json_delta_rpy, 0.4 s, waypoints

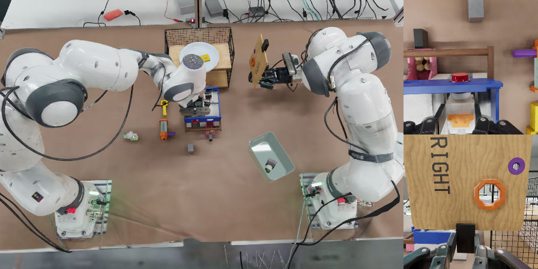R 500 -237 137, -3 100 0, 100 3 0, 27. L 363 36 81, 0 1 -100, -1 100 1, 37. Camera -185 17 1055, 40 -1 -91, -4 -100 -1

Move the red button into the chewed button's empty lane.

{"right": {"position": {"x": -0.1, "y": 0.0, "z": -0.1}, "grip": 0.00}, "left": {"position": {"x": 20.4, "y": 2.0, "z": 2.0}, "rotation": {"roll": -0.5, "pitch": 0.4, "yaw": -1.6}, "grip": 0.00}}
